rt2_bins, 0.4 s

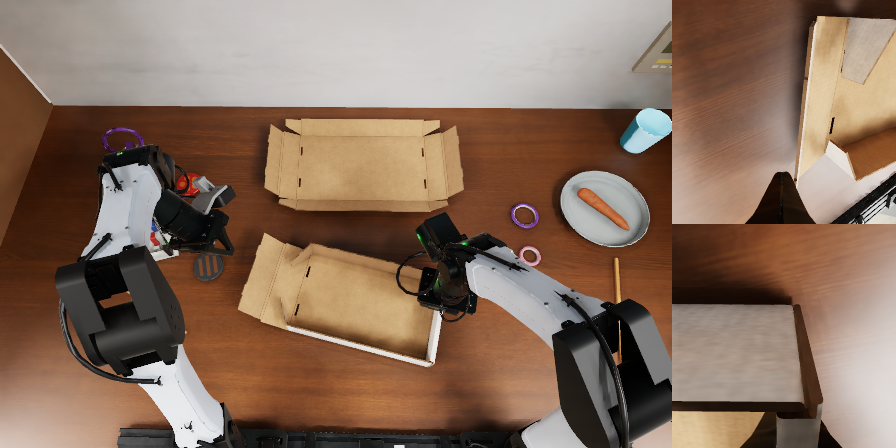R 264 -133 28, 0 -1 -100, -24 -97 1, 9. L 337 271 114, -13 -50 -86, -15 -85 51, 0. Camera 42 55 868, 42 2 -91, 2 -100 -1

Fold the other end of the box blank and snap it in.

0 128 128 128 128 128 128 252 126 124 86 127 128 130 255
